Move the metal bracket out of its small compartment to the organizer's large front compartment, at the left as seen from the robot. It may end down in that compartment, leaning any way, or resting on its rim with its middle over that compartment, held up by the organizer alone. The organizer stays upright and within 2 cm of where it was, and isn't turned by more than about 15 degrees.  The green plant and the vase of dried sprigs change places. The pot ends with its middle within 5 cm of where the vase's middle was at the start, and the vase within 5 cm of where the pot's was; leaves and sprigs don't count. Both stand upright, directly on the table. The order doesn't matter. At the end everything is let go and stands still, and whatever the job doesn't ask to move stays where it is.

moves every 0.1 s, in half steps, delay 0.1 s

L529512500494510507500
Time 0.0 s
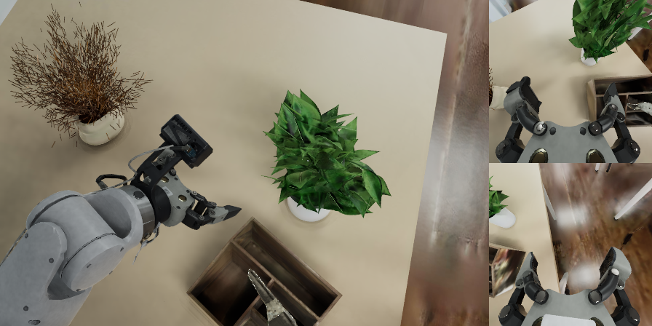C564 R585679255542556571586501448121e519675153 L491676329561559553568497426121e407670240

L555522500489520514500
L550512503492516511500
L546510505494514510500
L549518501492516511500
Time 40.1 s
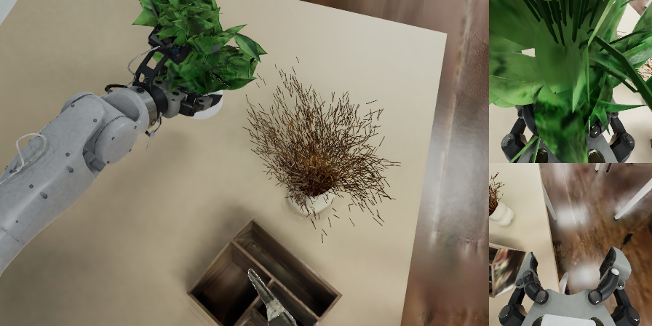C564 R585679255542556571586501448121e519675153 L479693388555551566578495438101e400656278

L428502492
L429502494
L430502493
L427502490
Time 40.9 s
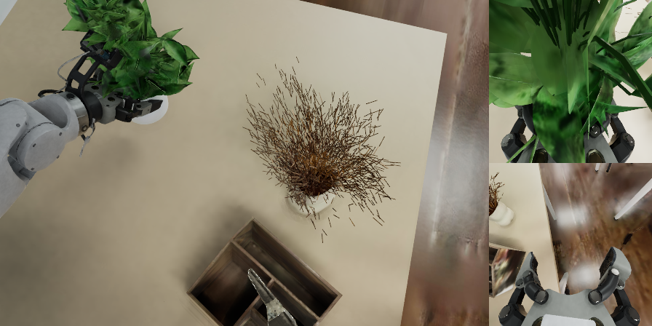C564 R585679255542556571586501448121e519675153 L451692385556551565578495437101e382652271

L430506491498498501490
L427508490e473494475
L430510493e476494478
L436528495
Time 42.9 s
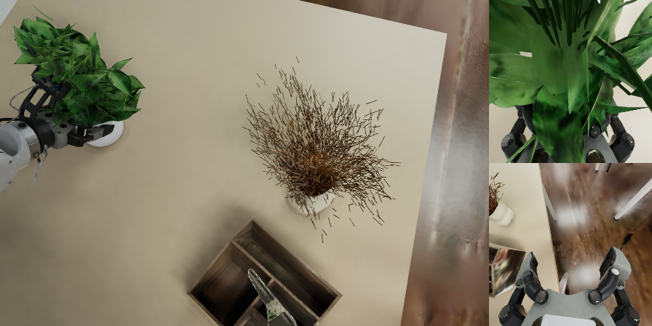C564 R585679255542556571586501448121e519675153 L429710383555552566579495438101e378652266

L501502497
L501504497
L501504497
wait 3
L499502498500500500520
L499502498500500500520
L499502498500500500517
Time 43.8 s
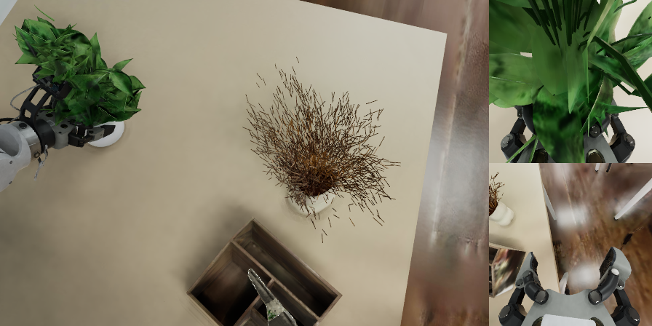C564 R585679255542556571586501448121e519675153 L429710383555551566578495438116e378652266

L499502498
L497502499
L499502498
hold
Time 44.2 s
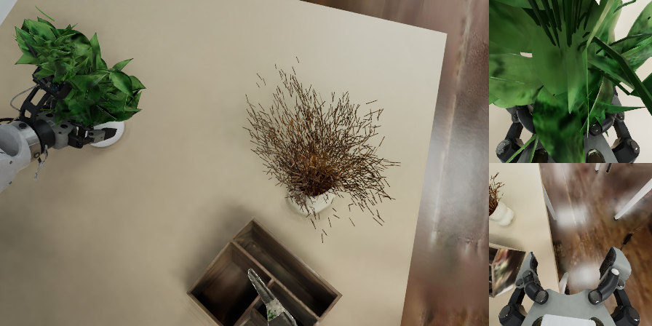C564 R585679255542556571586501448121e519675153 L429710383555551566578495438119e378652266

hold
hold
L483486479
L467472458
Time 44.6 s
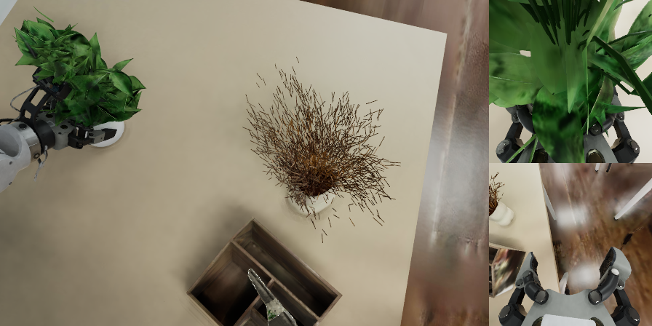C564 R585679255542556571586501448121e519675153 L428709382555551566578495438119e376651264

L462472456
L457460452
L454444444
L450436442
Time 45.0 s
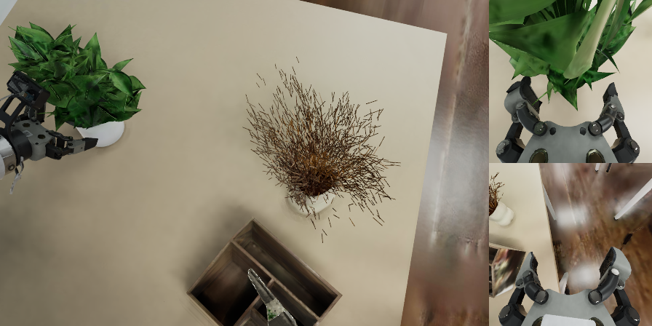C564 R585679255542556571586501448121e519675153 L420701371555551566578495438119e367647254

L453434443
L453434443
L453434443
L470460465
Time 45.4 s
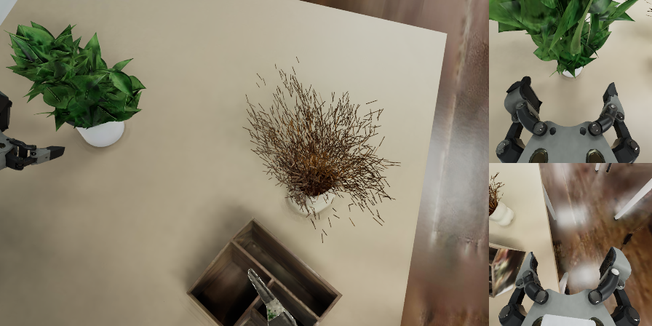C564 R585679255542556571586501448121e519675153 L411687360555551566578495438119e360641242

L490488489
hold
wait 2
L525494484498514505500
L550490465498526510500
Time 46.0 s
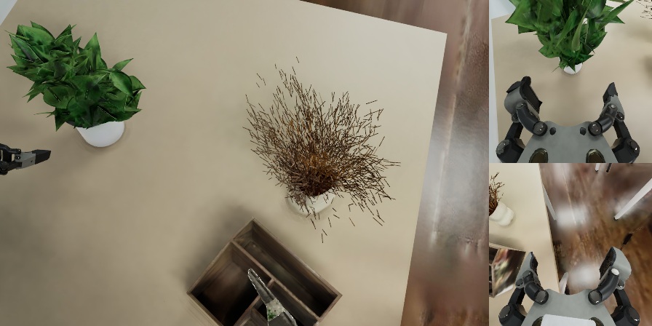C564 R585679255542556571586501448121e519675153 L411686357557553563576496435119e358638239

L543488473501522506500
L542490471500522509500
L552488465499528512500
L543488473500522509500
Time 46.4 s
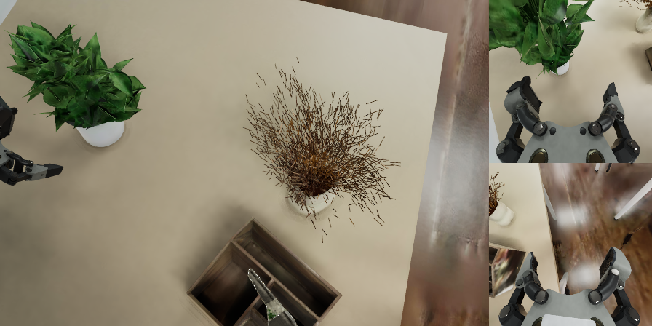C564 R585679255542556571586501448121e519675153 L422683350564557552563500422119e356635241

L541490474500522509500
L554488464501528511500
L544490471502522508500
L543492469500522509500
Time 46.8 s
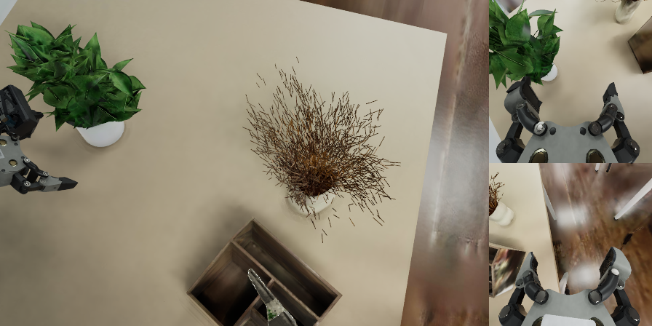C564 R585679255542556571586501448121e519675153 L431681344568561542550504413119e354632245

L551492463499528512500
L544490471499522507500
L544490471500522509500
L555488463499530512500
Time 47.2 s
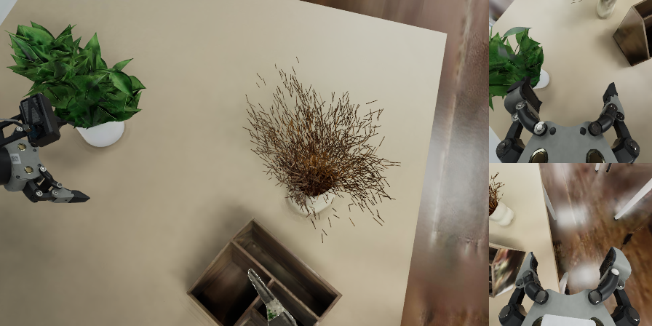C564 R585679255542556571586501448121e519675153 L439680337569566530535506406119e353629250

L546488472499524507500
L543492473500522509500
L551492463499530512500
L542490471501524506500
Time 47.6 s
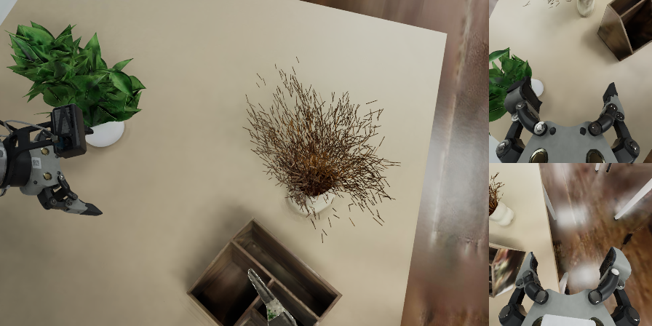C564 R585679255542556571586501448121e519675153 L449678330569571515515507401119e354624258

L541492474502522508500
L552494465499530512500
L539492475499522507500
L535496477500522509500
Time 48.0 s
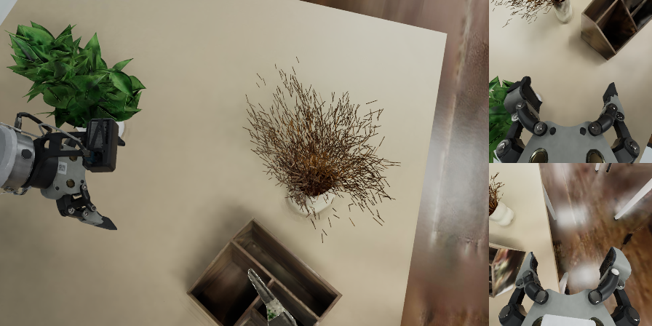C564 R585679255542556571586501448121e519675153 L457676324566575505499507400119e356616269

L549496464499530512500
L559492461501532513500
L557496462501528513500
L546498465501524511500
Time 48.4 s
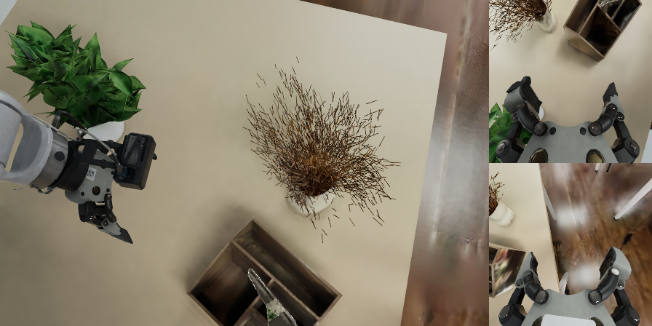C564 R585679255542556571586501448121e519675153 L469675317561579492479506402119e364601283

L543504464501522511500
L550508461499522512500
L553508457500524513500
L533504476502516508500e552472526
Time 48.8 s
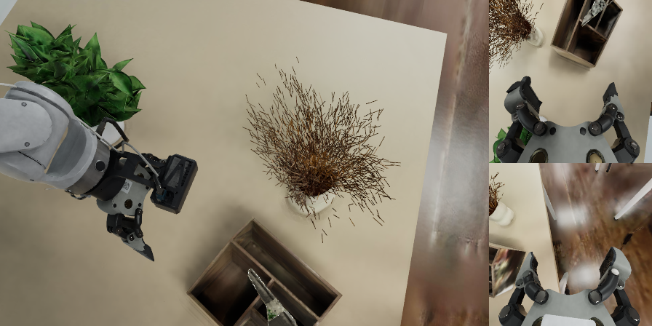C564 R585679255542556571586501448121e519675153 L479675309553583482463504407119e379582295

L535506475501516506500e553482524
L549508468499520507500
L557506462500524509500
L555508463500524509500
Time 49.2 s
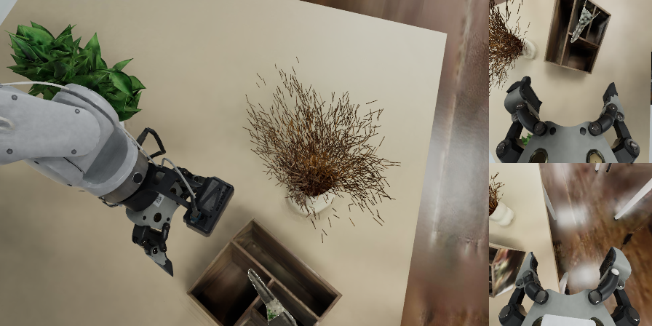C564 R585679255542556571586501448121e519675153 L488676302546586476451501413119e394576301

L557508462500524509500
L552508465500522509500
L532506478500514504500
L525504484500512504500
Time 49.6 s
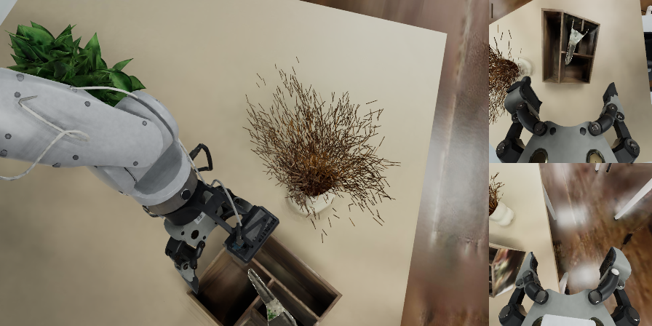C564 R585679255542556571586501448121e519675153 L497678295537588469439498421119e409573304

L525504484500512504500
L530502484502512504500
L523504487500508504500
L519502489499506503500
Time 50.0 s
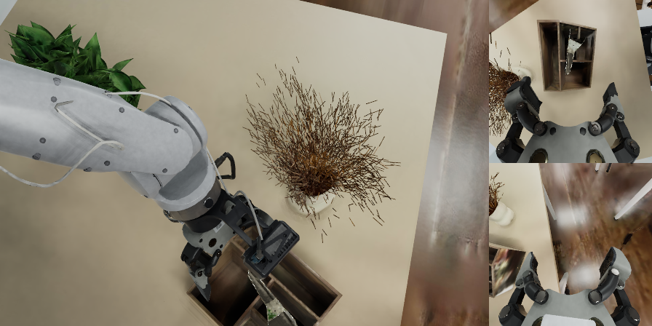C564 R585679255542556571586501448121e519675153 L501678292532589467433496426119e417573304

L514502491501506502500
L514502491501506502500
L514502493
L513502494498504501500
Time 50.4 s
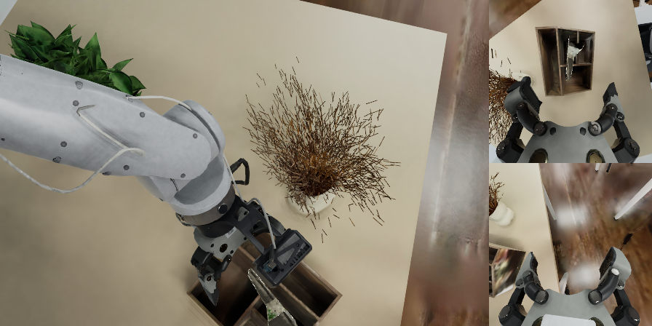C564 R585679255542556571586501448121e519675153 L504679291529589466431495428119e421573304

L510500493499506503500
L507500497
L506500499
hold
